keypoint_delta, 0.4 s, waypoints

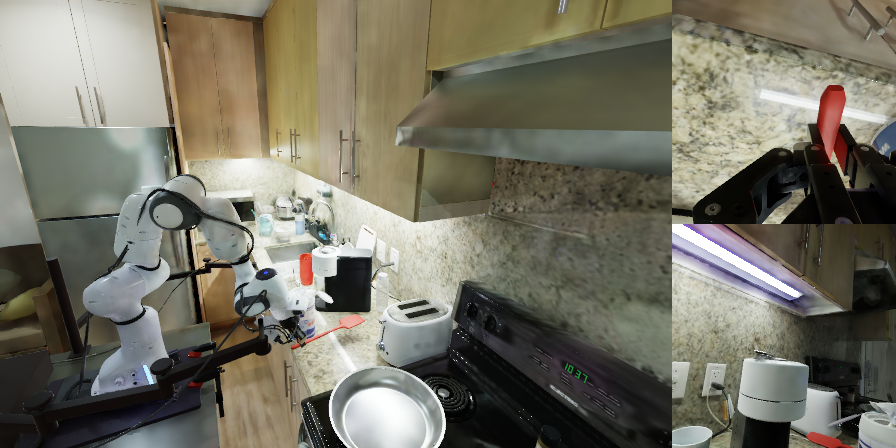R -132 781 995, 27 94 21, -60 -1 80, 16. Camera 863, 0 30 95, 100 0 0

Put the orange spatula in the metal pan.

R457479418506496488536496469
